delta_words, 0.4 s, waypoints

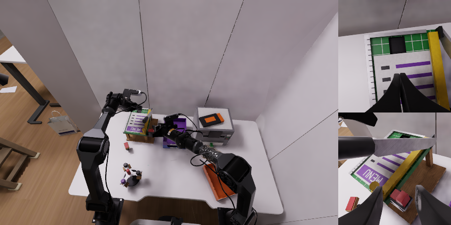R -55 766 500, -60 48 64, 79 28 54, 35. L -210 759 626, 16 87 46, 98 -7 -21, 0. Camera 972, 1 79 62, 100 -2 0

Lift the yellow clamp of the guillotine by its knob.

R left 58 down 37 near 20 tipaway 17 cw 3 tipright 7 open 1 L right 18 down 61 away 57 tipnear 3 ccw 5 tipleft 5
